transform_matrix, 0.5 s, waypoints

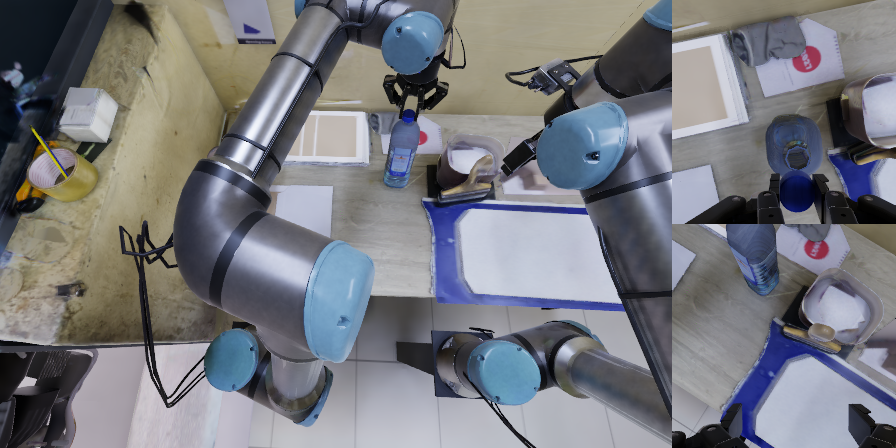R 386 -291 372, 4 3 -100, 53 -85 -1, 87. L 551 -91 307, -5 -3 -100, -21 -98 4, 30. Camera 51 46 894, 35 4 -94, 4 -100 -2
right matrix: 0.845 0.533 0.040 0.386 0.532 -0.846 0.034 -0.291 0.052 -0.007 -0.999 0.372; gripper: 0.087
left matrix: 0.977 -0.210 -0.047 0.551 -0.212 -0.977 -0.034 -0.091 -0.039 0.044 -0.998 0.307; gripper: 0.030

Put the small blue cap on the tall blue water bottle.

right matrix: 0.845 0.533 0.038 0.386 0.532 -0.846 0.034 -0.291 0.050 -0.008 -0.999 0.371; gripper: 0.088
left matrix: 0.977 -0.210 -0.047 0.551 -0.212 -0.977 -0.036 -0.094 -0.039 0.045 -0.998 0.304; gripper: 0.000
